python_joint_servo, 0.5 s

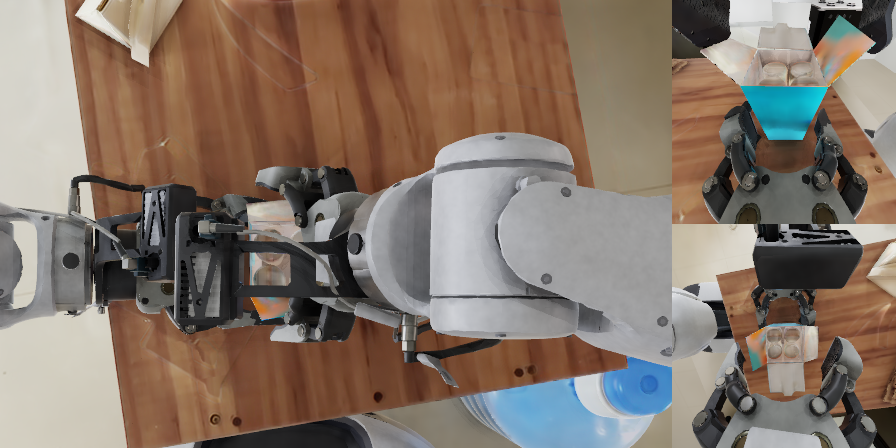R joints 2 -48 5 -116 -4 -13 65, 330 0 125, 1 50 -86, 100 -2 0, 112. L joints -5 -52 48 -96 31 -17 44, 327 4 48, 0 -98 -17, -100 -1 4, 79. Camera 293 -11 813, 9 -5 -99, -2 -100 5
right.servo_j([0.043, -0.844, 0.080, -2.032, -0.066, -0.234, 1.126])
right.gripper.move(0.112)
left.servo_j([-0.084, -0.904, 0.841, -1.677, 0.544, -0.293, 0.768])
left.gripper.move(0.079)

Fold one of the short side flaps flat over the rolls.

right.servo_j([0.041, -0.844, 0.078, -2.032, -0.067, -0.235, 1.124])
right.gripper.move(0.071)
left.servo_j([-0.081, -0.905, 0.839, -1.678, 0.538, -0.284, 0.765])
left.gripper.move(0.054)
